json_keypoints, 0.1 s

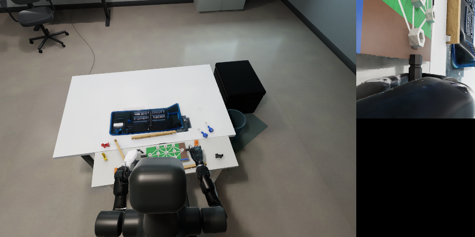R 481 -164 40, 59 47 -66, 69 14 71, 11, tips -33 92 166, -35 129 176, -33 94 115, -52 94 112, -70 99 108. L 436 158 31, 28 -64 -71, 95 12 27, 34, tips 3 89 164, 5 145 178, 14 99 111, 32 102 111, 50 107 111. Camera -87 -48 1237, 57 -3 -82, -3 -100 2
{"right": {"points": [411.2, -220.8, 119.1, 470.9, -166.5, 29.0, 492.0, -162.3, 50.8], "thumb": [-32.7, 91.7, 166.3], "index": [-35.3, 129.3, 176.3], "middle": [-33.2, 93.8, 115.3], "ring": [-51.8, 94.4, 112.5], "little": [-70.1, 98.6, 108.5]}, "left": {"points": [402.3, 235.0, 116.1, 462.3, 161.0, 38.2, 410.4, 154.6, 23.3], "thumb": [3.3, 88.6, 164.3], "index": [5.4, 145.3, 177.9], "middle": [13.5, 99.0, 111.3], "ring": [32.1, 102.4, 110.9], "little": [49.6, 107.0, 110.5]}}

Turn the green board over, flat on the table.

{"right": {"points": [411.1, -220.8, 119.0, 473.4, -166.0, 31.5, 489.6, -162.8, 48.2], "thumb": [-32.7, 91.5, 166.3], "index": [-35.4, 129.6, 176.4]}, "left": {"points": [402.3, 235.1, 115.8, 464.7, 161.4, 38.6, 408.1, 154.4, 22.4], "thumb": [3.3, 88.7, 164.3], "index": [5.4, 145.1, 177.9]}}
